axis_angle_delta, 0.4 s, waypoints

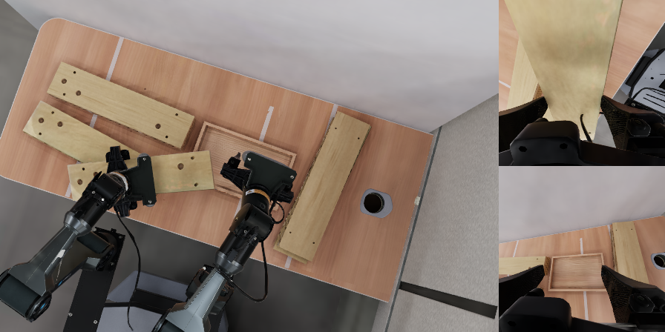R 300 -164 238, 59 13 -80, -5 -98 -20, 99. L 182 132 122, 21 8 -98, -87 -44 -22, 91. Camera 137 -197 1521, 12 4 -99, 33 -94 0

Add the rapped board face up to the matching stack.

right position: 4.9 -11.9 -11.0; rotation: -0.39 0.92 -0.02 18.3; gripper: 10.0
left position: 3.5 11.1 -3.0; rotation: 0.49 0.42 -0.76 27.9; gripper: 5.1
